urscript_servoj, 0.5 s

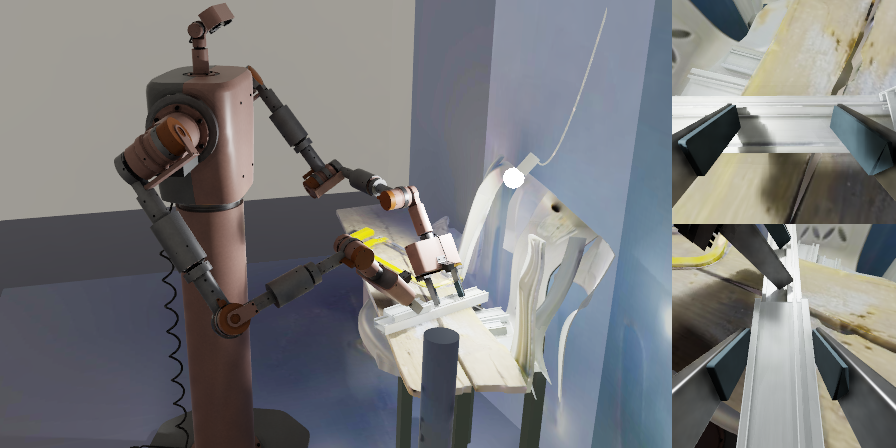R joints 126 -77 -127 -86 34 63 -4, 535 -95 49, 54 45 -71, 63 -77 0, 49. L joints -128 -98 147 -62 -26 54 -2, 634 -10 37, 37 -46 -81, -77 -63 0, 78. Camera 518 -1776 876, -10 93 -34, 99 10 0
servoj([2.1939, -1.3427, -2.2087, -1.4968, 0.5901, 1.1010, -0.0614]) # right
rq_move(96) # right
servoj([-2.2267, -1.7042, 2.5645, -1.0750, -0.4486, 0.9416, -0.0388]) # left
rq_move(0) # left

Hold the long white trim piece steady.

servoj([2.1996, -1.3473, -2.2098, -1.4774, 0.5953, 1.0946, -0.0774]) # right
rq_move(234) # right
servoj([-2.2299, -1.7072, 2.5650, -1.0672, -0.4516, 0.9495, -0.0402]) # left
rq_move(2) # left
